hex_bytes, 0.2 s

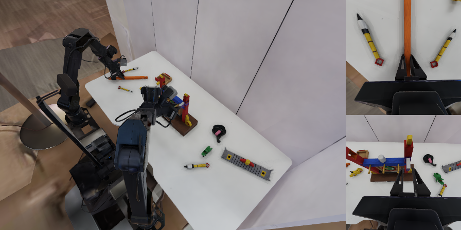R 17 675 516, 63 53 57, 67 -1 -74, 24. L -338 882 922, 48 88 -2, 5 -5 -100, 14. Camera 900, 0 82 57, 100 0 0

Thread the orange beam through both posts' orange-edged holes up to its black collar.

8107E57F18157F17F7BEF8167FC7F480C80F80BFFF
